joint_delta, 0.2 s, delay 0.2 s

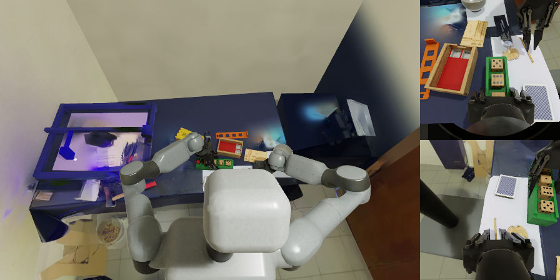R joints 17 35 -88 90 35 -3 -44, 394 -146 22, -10 51 -86, 98 17 -1, 25. L joints -1 -67 56 -64 -19 23 52, 513 -24 21, -3 -49 -87, -100 6 0, 54. Camera -87 24 1347, 50 0 -86, -1 -100 -1

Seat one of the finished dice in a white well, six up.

R587552508512426509405514 L488532506481507502518513
